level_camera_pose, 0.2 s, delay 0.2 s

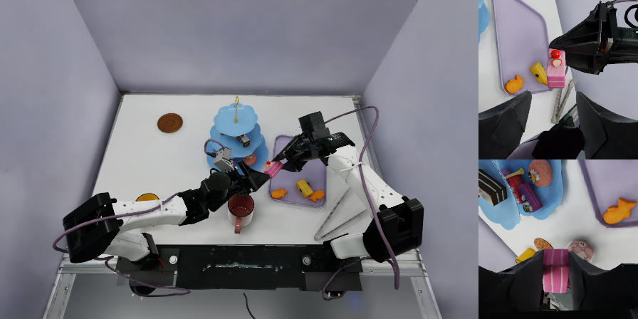R 148 762 449, -38 85 37, 64 53 -56, 29. L 77 744 384, 68 20 71, 50 -83 -25, 60. Camera 933, 2 86 52, 100 -2 0
R537691362462585537564553444029 L519686346568520571550417475060

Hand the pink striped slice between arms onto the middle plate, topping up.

R537691362462585537564553444000 L521686348569519570549416475060
